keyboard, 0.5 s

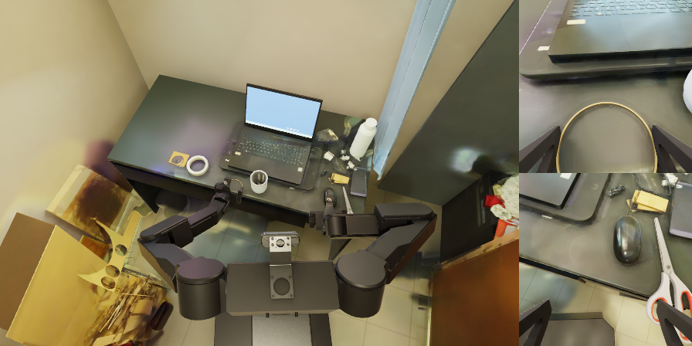R 252 1176 450, 4 77 64, 100 -6 0, 98. L -140 1286 633, 31 46 83, 94 0 -35, 81. Camera 1298, -1 88 48, 100 1 0

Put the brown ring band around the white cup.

R> d99 f48 s57 i16 e4 j2 z2 L> r1 x5
